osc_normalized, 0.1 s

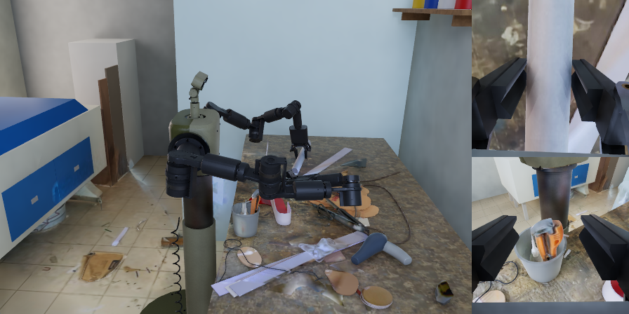R 380 -244 230, -78 53 -34, 57 82 -2, 57. L 577 547 72, 16 30 -94, 97 -20 11, 40. Base. Camera 340 -1721 887, -6 94 -34, 100 6 0

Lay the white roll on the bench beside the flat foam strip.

[0.000, 0.000, 0.000, 0.000, 0.000, 0.000, -0.50, -0.120, 0.004, -0.024, 0.016, 0.031, 0.044, 0.06, 0.000, 0.000, 0.000]
